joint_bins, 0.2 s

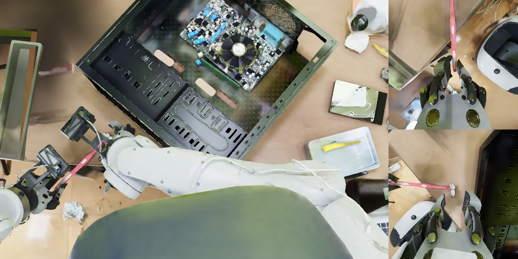R joints -43 -94 6 -63 -48 29 47, 380 163 54, 40 31 -86, 69 -72 7, 41. L joints 97 -45 -72 -92 71 -34 -27, 294 301 18, 30 -37 -88, -80 -60 -2, 9. Camera 184 -6 1103, 18 -2 -98, -13 -99 0

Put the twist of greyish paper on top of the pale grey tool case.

128 128 128 127 128 128 128 89 128 128 128 128 128 128 128 0
